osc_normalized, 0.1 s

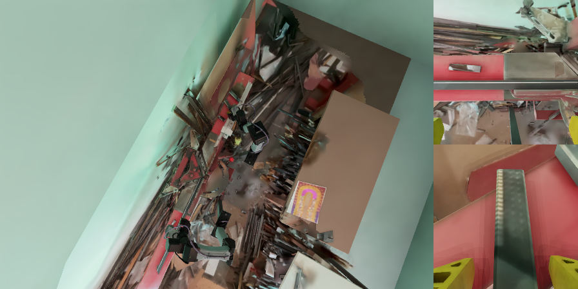R 305 -543 98, 67 -45 -59, -56 -83 0, 54. L 277 356 395, 45 0 -89, 2 -100 0, 94. Camera 237 -117 1578, 4 -8 -100, -90 -43 0

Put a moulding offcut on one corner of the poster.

[0.001, 0.000, -0.014, 0.000, 0.004, -0.001, -0.15, 0.000, 0.000, 0.000, 0.000, 0.000, 0.000, -1.00]
